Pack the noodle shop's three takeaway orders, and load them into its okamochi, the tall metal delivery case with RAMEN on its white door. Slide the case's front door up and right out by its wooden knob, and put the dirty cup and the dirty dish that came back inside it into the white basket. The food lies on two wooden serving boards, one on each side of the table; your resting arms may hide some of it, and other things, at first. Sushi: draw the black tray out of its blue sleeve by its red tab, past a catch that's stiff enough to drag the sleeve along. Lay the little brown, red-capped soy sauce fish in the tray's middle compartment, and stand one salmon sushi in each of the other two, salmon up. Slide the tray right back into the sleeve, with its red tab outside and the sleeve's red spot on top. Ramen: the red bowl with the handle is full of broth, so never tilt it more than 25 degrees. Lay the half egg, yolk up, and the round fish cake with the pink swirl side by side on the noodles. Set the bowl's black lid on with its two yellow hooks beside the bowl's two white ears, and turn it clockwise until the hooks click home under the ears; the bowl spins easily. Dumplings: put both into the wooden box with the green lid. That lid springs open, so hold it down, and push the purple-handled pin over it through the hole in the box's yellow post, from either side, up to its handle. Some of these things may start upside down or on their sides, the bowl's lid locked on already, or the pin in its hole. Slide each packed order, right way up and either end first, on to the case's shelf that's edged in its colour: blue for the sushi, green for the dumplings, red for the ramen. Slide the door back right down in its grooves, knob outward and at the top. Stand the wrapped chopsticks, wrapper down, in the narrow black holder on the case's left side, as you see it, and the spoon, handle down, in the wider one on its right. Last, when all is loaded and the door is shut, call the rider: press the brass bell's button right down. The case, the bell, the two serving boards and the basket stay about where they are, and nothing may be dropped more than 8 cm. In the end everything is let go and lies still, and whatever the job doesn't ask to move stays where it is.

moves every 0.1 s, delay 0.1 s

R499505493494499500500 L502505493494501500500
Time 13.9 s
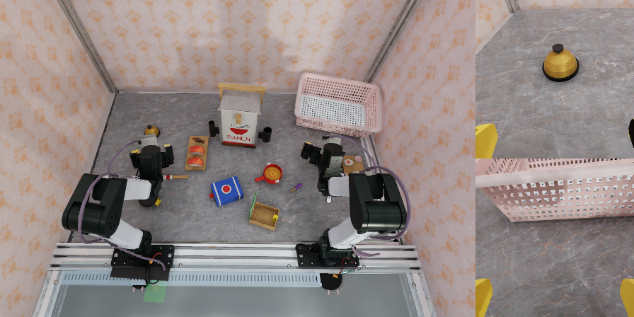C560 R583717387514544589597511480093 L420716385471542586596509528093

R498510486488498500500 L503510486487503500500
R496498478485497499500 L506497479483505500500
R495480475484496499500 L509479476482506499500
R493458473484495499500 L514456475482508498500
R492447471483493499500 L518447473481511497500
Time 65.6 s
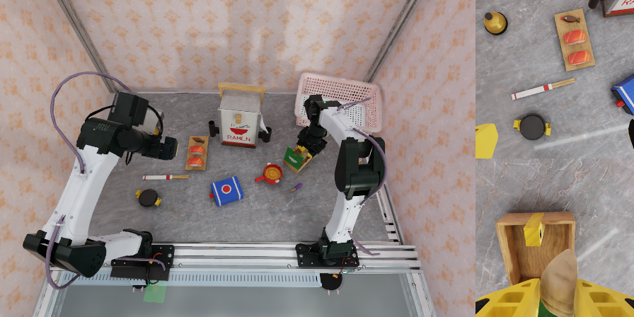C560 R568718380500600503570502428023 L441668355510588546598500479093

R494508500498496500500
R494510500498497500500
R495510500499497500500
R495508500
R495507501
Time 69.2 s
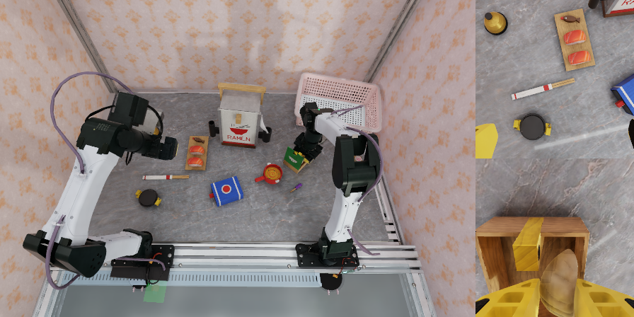C560 R567727380500600501572501431023 L441668355510588546598500479093

R500500500500500500522
R500500500500500500513
hold
hold
hold
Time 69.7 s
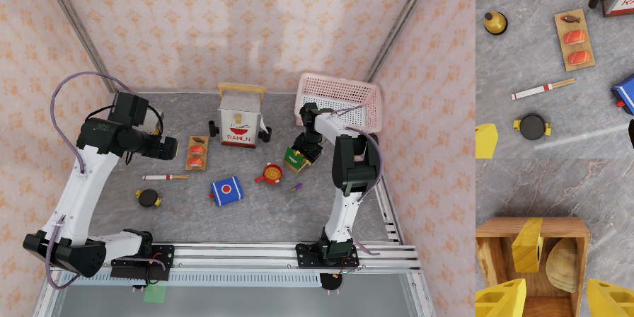C560 R567727380500600501572501431044 L441668355510588546598500479093

R500493496498500499500
R501486493497500499500
R500474495
R498461498
R511460494501506500500
R525466485501512500500
R524476480500512500500
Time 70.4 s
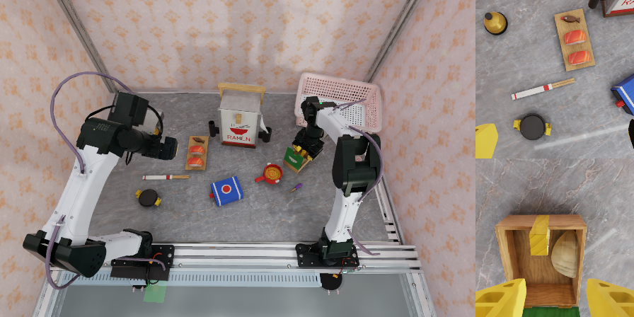C560 R569720380500600501569501428044 L441668355510588546598500479093

R528480475500513500500
R528484472500513500500
R529486471499513500500
R533485473500515500500
R534485474501516500500
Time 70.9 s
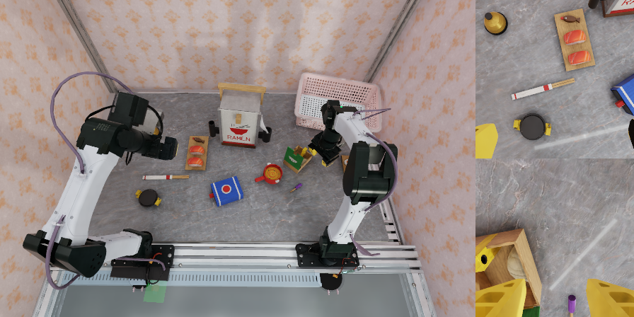C560 R582717372500600500553500415044 L441668355510588546598500479093

R531487472500515500500
R531487472501515500500
R532487472501515500500
R530488473501514500500
R531487474501514500500
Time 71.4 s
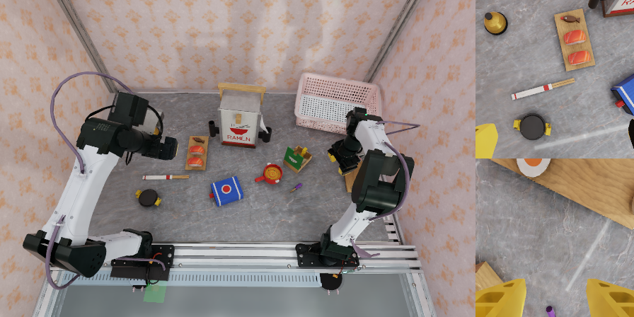C560 R597716363501600500533500406044 L441668355510588546598500479093

R531487475501515500500
R530487475501514500500
R527491477501513500500
R521494479501510500500
R515496483501508500500
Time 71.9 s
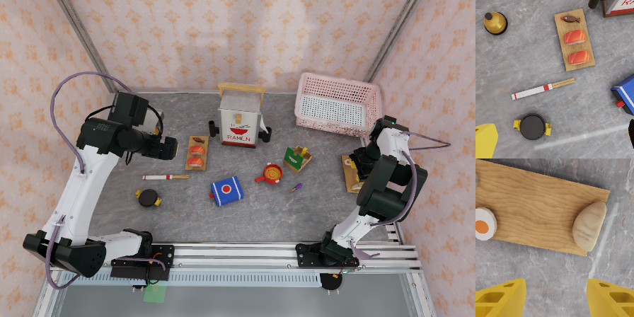C560 R611715355501600500512500401044 L441668355510588546598500479093

R512496488502506499500
R510494492503504499500
R506493496504502498500
R503495498504501498500
R501497499503500499500
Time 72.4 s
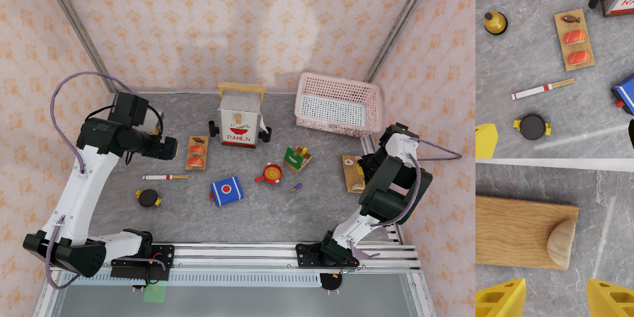C560 R615717350500600498505498400044 L441668355510588546598500479093

R500498499503500499500
R501499499503500499500
R500502499
R500501500
R500498501503499499500
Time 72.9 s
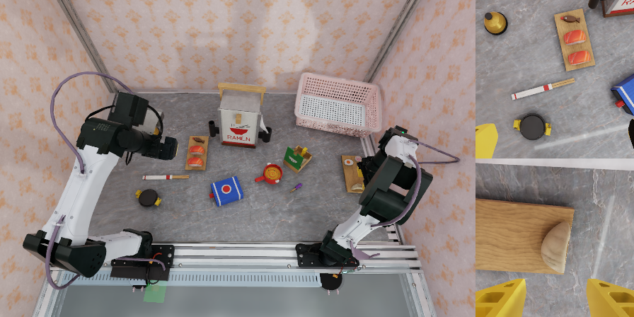C560 R615719349499600498504498400044 L441668355510588546598500479093

R501495502503499499500
R500494502503499499500
R500495502503499499500
R500494502503499499500
R500495502503499499500
R499495501
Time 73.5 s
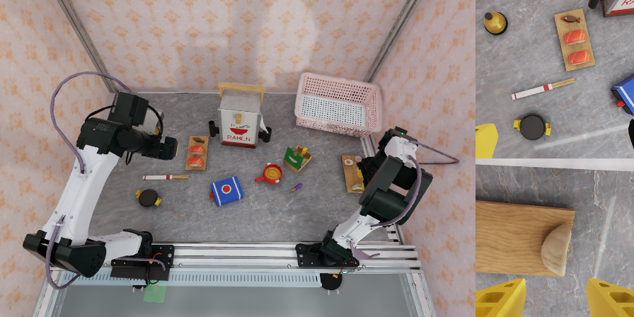C560 R615719349500600499504499400044 L441668355510588546598500479093

R499496501
R500498500
R500500500
hold
hold
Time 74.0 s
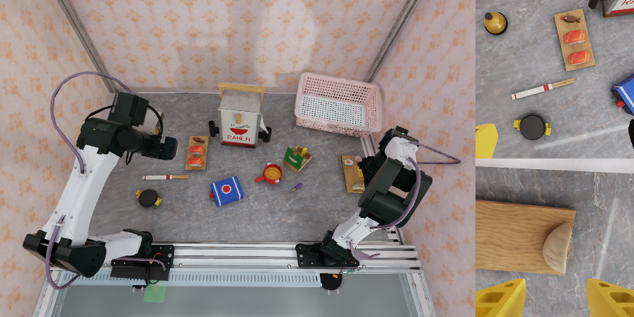C560 R616718350501600500504500400044 L441668355510588546598500479093

R503506503501504499500
R505513506502509499500
R505518505502510499500
R505521504501510499500
R504521503500508500500
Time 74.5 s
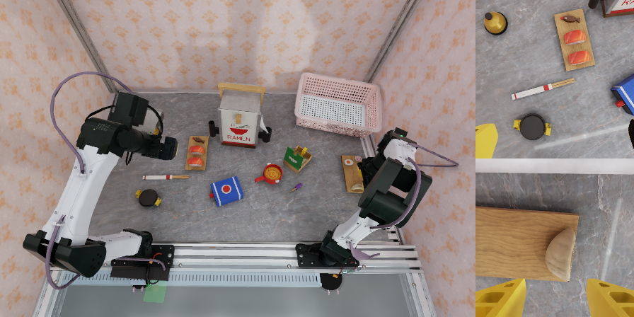C560 R616721350503600503500503400044 L441668355510588546598500479093

R503518503500507501500
R502517502498505501500
R500517500497504502500
R499518498497503502500
R498518497496503502500
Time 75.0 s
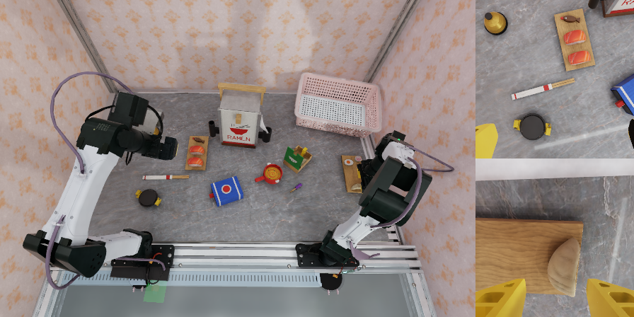C560 R617725351503600504497504400044 L441668355510588546598500479093

R498518496496503502500
R499515498497503502500
R499512499497503502500
R499510499497503502500
R500509499497503502500
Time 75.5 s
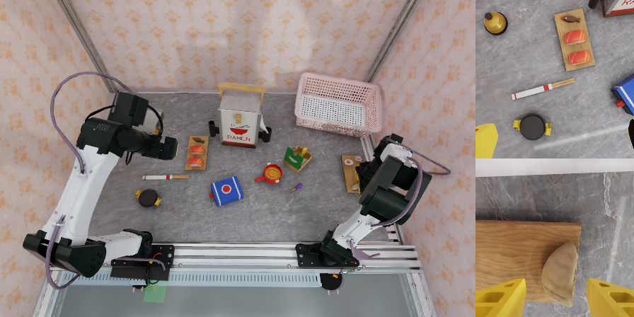C560 R616727350502600503497503400044 L441668355510588546598500479093

R500509499497503502500
R500509499497503502500
R500507500498502501500
R500502501
hold
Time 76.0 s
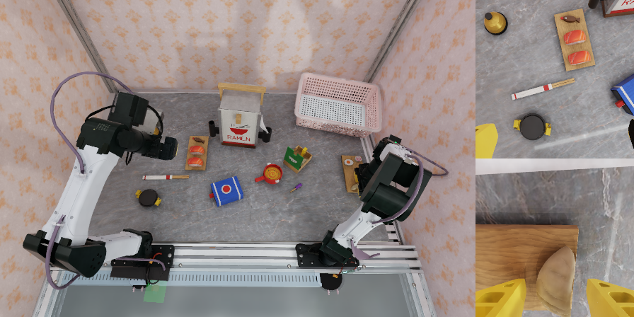C560 R616730349501600500495500400044 L441668355510588546598500479093

hold
hold
R500499501500500500495
R500499501500500500495
R500499501500500500492
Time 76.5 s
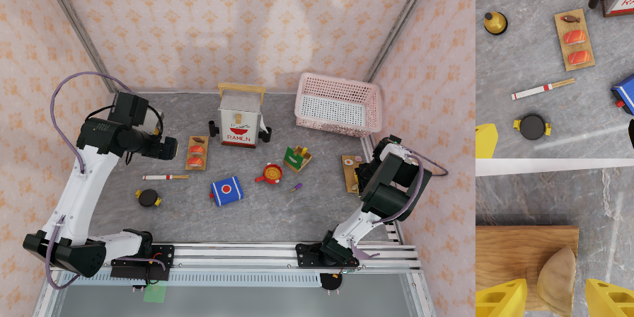C560 R616730349501600500494500400040 L441668355510588546598500479093

R500499501500500500492
R500499501500500500492
R500499501500499500492
R500499501500500500492
R500499501500500500492
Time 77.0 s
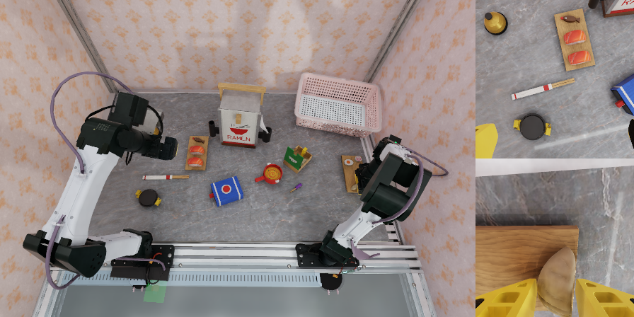C560 R616730349501600500494500400025 L441668355510588546598500479093

R500499501500500500492
R500499500500500500492
R500500500500500500495
R500500499500500500495
R498495496499500501506
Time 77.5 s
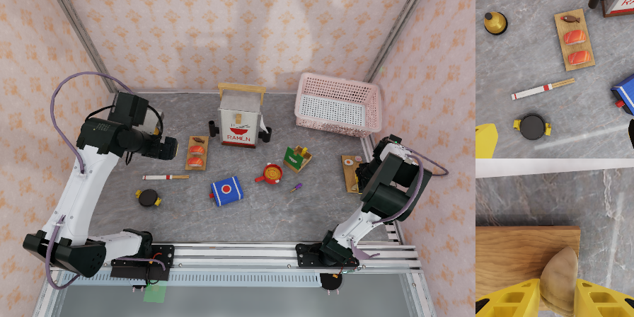C560 R616730350501600501494501400023 L441668355510588546598500479093

R496489494497500502500
R496479495
R496470495498500501500
R484473502499494501500
R471477508499489500500
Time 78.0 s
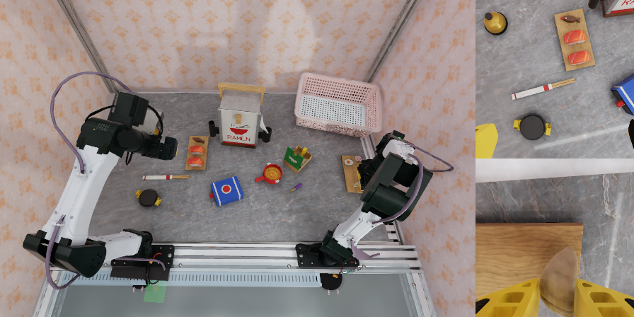C560 R617724351501600500494500400023 L441668355510588546598500479093

R472483506499489500500
R468486509500487500500
R467487510500487500500
R467487511500487499500
R463487515500484499500
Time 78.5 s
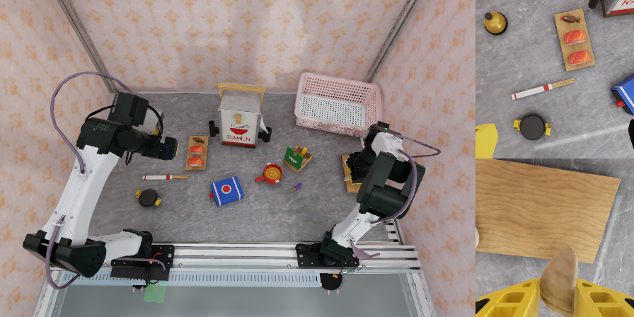C560 R604722358500600500513500401023 L441668355510588546598500479093

R463489514499484499500
R467491512499486500500
R465494512497485500500
R464497511496484500500
R466499509496484500500
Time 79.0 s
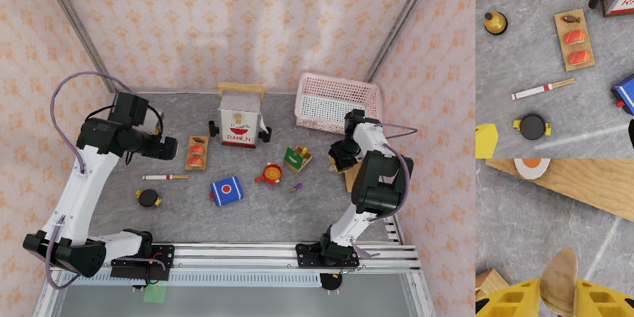C560 R590718368501600503533503406023 L441668355510588546598500479093

R465498509496483500500
R465497510496482499500
R467497510496483499500
R466497511496482499500
R467497511496481499500
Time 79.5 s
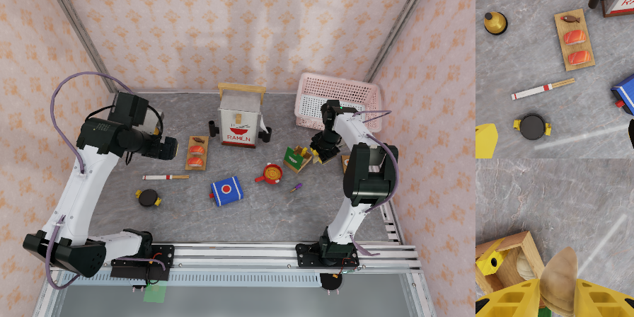C560 R576717376500600503551503414023 L441668355510588546598500479093

R468497511496482499500
R471500509497483499500
R476502506497486498500
R481503503497488498500
R484503503497489498500
